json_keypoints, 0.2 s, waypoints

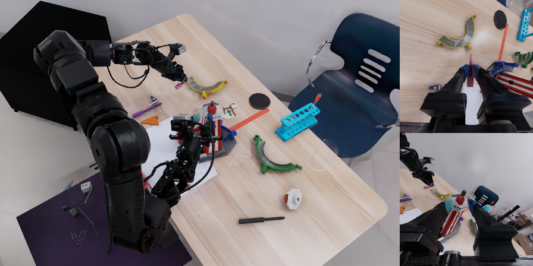R 286 -46 250, 80 60 -1, 55 -73 41, 30. L 378 209 118, 57 -20 -79, 16 -92 35, 7. Camera -98 -572 1094, 33 47 -82, 83 -56 1
{"right": {"points": [190.5, -118.4, 250.9, 272.7, -28.2, 239.5, 300.3, -64.6, 260.2]}, "left": {"points": [309.4, 233.3, 213.2, 380.1, 196.3, 122.6, 375.9, 221.4, 113.1]}}

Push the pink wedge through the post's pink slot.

{"right": {"points": [184.7, -53.2, 240.9, 270.4, 32.6, 223.7, 292.9, 2.3, 256.0]}, "left": {"points": [291.7, 235.5, 239.6, 374.7, 192.7, 163.5, 370.0, 208.5, 152.2]}}
